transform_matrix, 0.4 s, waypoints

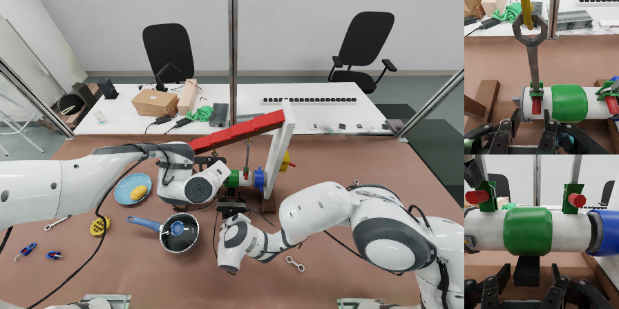R 483 2 103, 95 -4 -29, -4 -100 1, 61. L 501 84 228, 60 -2 -80, -3 -100 0, 36. Camera 69 1 930, 63 0 -78, 0 -100 0
right matrix: 0.295 -0.035 0.955 0.483 0.004 -0.999 -0.038 0.002 0.955 0.015 -0.295 0.103; gripper: 0.061
left matrix: 0.796 -0.032 0.605 0.501 -0.025 -0.999 -0.020 0.084 0.605 0.001 -0.796 0.228; gripper: 0.036

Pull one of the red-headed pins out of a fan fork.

right matrix: 0.290 -0.028 0.957 0.483 -0.009 -1.000 -0.027 0.007 0.957 -0.001 -0.290 0.102; gripper: 0.062
left matrix: 0.788 -0.026 0.615 0.506 -0.020 -1.000 -0.016 0.080 0.615 0.001 -0.788 0.227
